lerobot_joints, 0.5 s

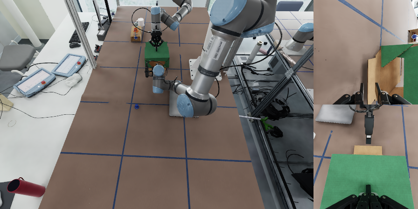R joints 36 -61 101 -71 124 -22, 428 -109 129, -3 34 -94, 100 7 0, 0. L joints -30 -118 -75 -168 -116 -93, 414 82 39, 5 -69 -72, 5 -72 70, 30. Camera 378 1109 1013, 2 -58 -82, -100 -4 -1
{"right_j1.pos": 36.2, "right_j2.pos": -60.8, "right_j3.pos": 101.1, "right_j4.pos": -71.1, "right_j5.pos": 123.6, "right_j6.pos": -22.0, "right_grip.pos": 0, "left_j1.pos": -30.1, "left_j2.pos": -118.0, "left_j3.pos": -74.9, "left_j4.pos": -167.8, "left_j5.pos": -116.0, "left_j6.pos": -93.4, "left_grip.pos": 35}

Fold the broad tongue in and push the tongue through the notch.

{"right_j1.pos": 36.2, "right_j2.pos": -60.8, "right_j3.pos": 101.1, "right_j4.pos": -71.1, "right_j5.pos": 123.5, "right_j6.pos": -22.0, "right_grip.pos": 0, "left_j1.pos": -29.4, "left_j2.pos": -119.7, "left_j3.pos": -72.3, "left_j4.pos": -168.6, "left_j5.pos": -115.3, "left_j6.pos": -93.2, "left_grip.pos": 34}
